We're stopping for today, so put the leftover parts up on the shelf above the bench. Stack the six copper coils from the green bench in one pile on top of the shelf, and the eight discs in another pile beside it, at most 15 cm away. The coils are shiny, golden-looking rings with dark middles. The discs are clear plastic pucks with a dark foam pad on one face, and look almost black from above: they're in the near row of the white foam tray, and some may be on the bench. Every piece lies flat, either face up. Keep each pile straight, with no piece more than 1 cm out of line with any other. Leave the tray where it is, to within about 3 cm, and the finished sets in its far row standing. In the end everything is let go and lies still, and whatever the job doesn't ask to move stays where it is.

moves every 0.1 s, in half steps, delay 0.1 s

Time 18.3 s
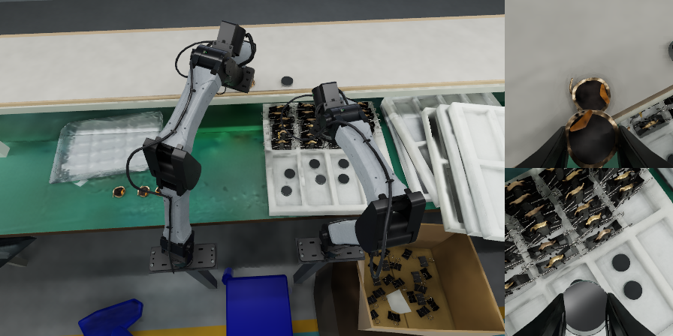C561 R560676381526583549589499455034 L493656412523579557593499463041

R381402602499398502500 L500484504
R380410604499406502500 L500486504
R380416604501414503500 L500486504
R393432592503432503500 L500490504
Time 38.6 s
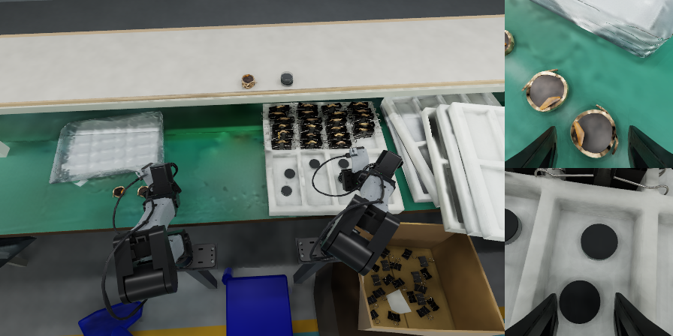C561 R582717363491579560598498517046 L418723352456575549574500567057

R491538496494500504500 L504534502495506498500
R493528497494500504500 L508526501496506498500
R493520497494500504500 L509518504496506498500
R493514497 L507510503498506499495
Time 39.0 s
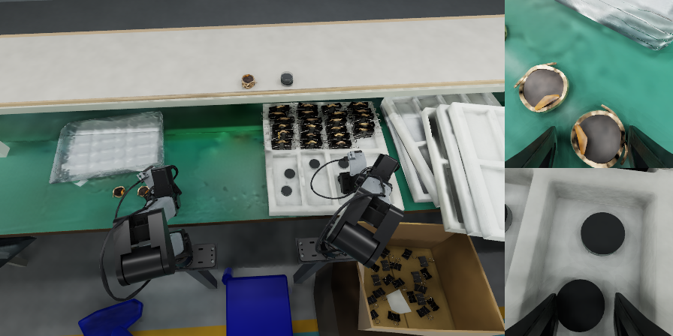C561 R581722363490580560599500517046 L417728352455576548573501568057

R496510500 L506506505498506499495
R496510500497500503495 L506506505498506499492
R496508500497500503495 L508504506498506499492
R494508499497500503492 L506504505498506499492
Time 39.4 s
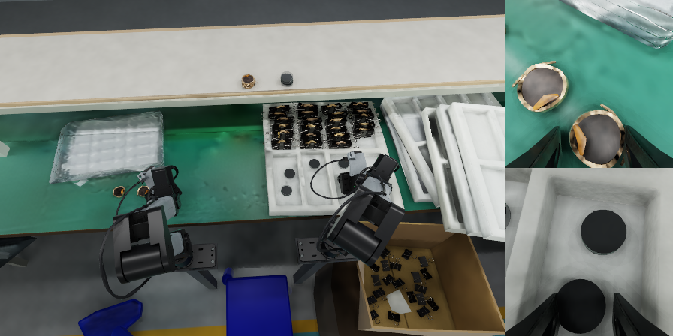C561 R581722363490580559599500517043 L417729352455576548574500568049

R495506498497500501492 L505504502498506499492
R496504498497500501492 L505504502498504499492
R498502499498500499492 L506504501498504499492
R498502499498500499492 L504504500498502499492
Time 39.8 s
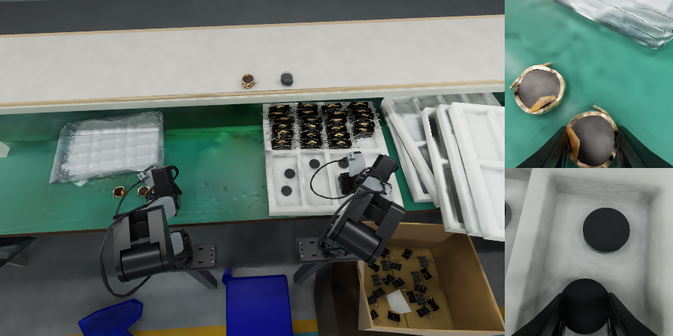C561 R581723363489580559599501517034 L417729353456575549574500567040

R498502499498500499495 L504504500498502499495
R498502499498500499506 L503504499498502499495
L503504499498502499506
L503504499
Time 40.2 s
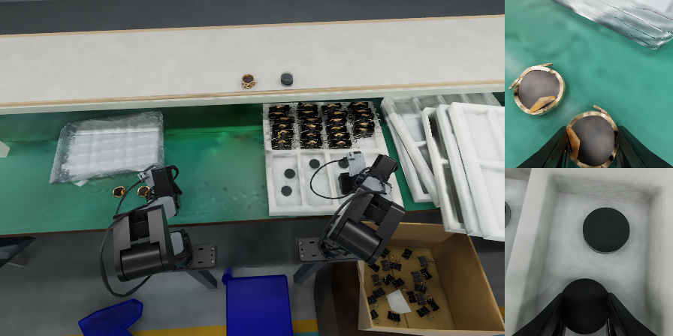C561 R581723363489580558599501517034 L417729353456575549574501567040

L503504499
L503504499
R498488499 L503488499
R498476499 L503474499
R498436504 L503430503501504498500
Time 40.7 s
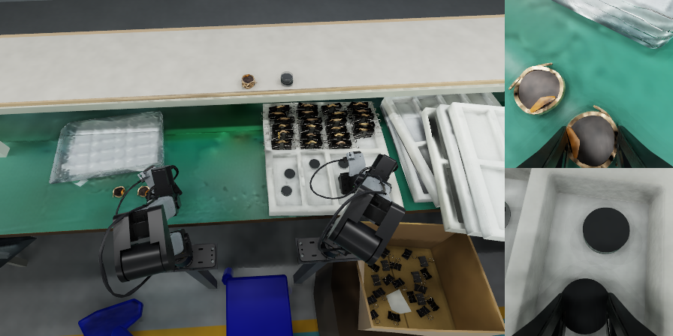C561 R580723362489581558599501517034 L417728352456576548575501567040

R503398512 L500388511506506501500
R495352544512498492500 L515338544516516503500
R481328566516498490500 L531308571523526504500
R457332580513498491500 L564316591523538504500
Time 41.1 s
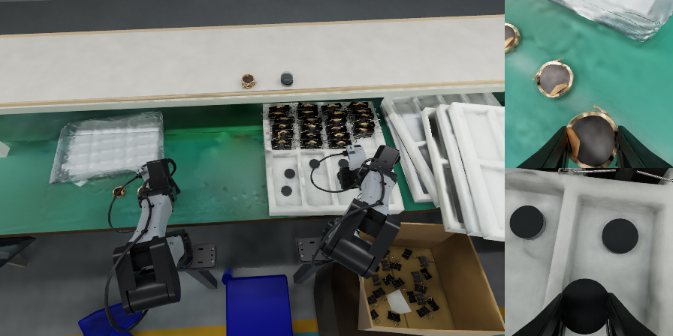C561 R576710362485583554598505520034 L420716350461581543579505562040

R444344585510502493500 L592336599522546501500
R437356586509506495500 L609356598515552500500
R434366587505510498500 L615368596512552499500
R433368586503512497500 L618370597512554499500
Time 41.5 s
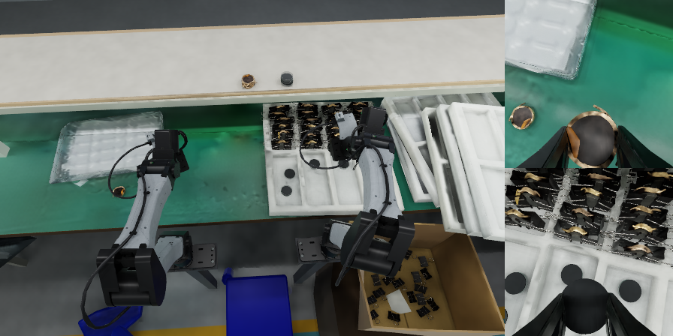C561 R563687376482581555596502528034 L435693365475579556592503538040

R431366589505510498500 L621370596512558497500
R429366593508510497500 L624370594512560497500
R428370595508510497500 L627370593512562497500
R429382599508510497500 L632374592511560496500
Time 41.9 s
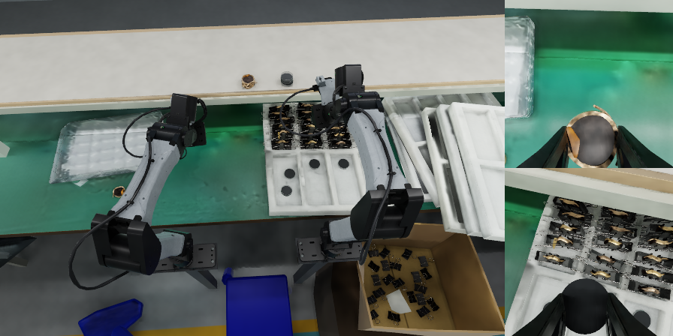C561 R547668390481582553595503530034 L455676381494579561600502508040

R427394603510508498500 L633378593511558496500
R437418595510508498500 L635392599511554496500
R448436586510508498500 L634404602511550494500
R470454561507508499500 L616424592511538496500
